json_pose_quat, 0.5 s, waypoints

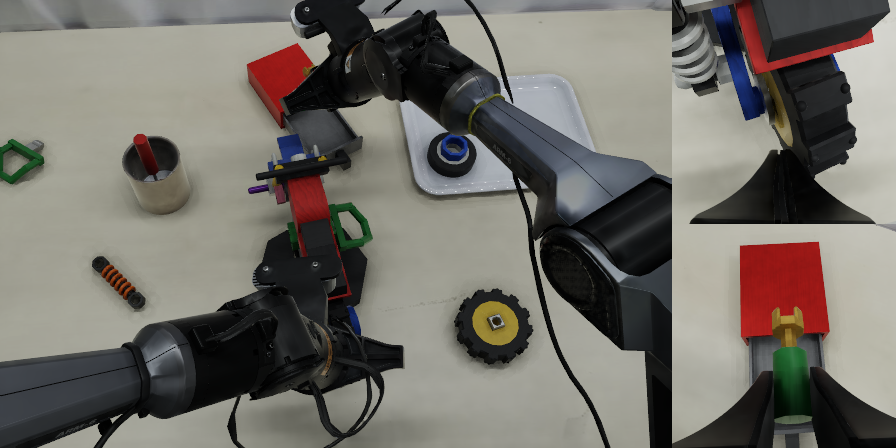R 510 -16 133, 53 27 -80, 47 -88 2, 19. L 178 -5 88, 19 -22 -96, -8 -97 21, 0. Camera -6 20 737, 47 -5 -88, -4 -100 4
{"right": {"position": [0.510, -0.016, 0.133], "rotation": [0.069, -0.921, -0.234, -0.305], "gripper": 0.019}, "left": {"position": [0.178, -0.005, 0.088], "rotation": [0.110, 0.989, -0.028, 0.100], "gripper": 0.000}}

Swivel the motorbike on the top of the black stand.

{"right": {"position": [0.510, -0.015, 0.133], "rotation": [0.071, -0.919, -0.237, -0.307], "gripper": 0.000}, "left": {"position": [0.202, -0.062, 0.091], "rotation": [0.111, 0.986, 0.048, 0.118]}}
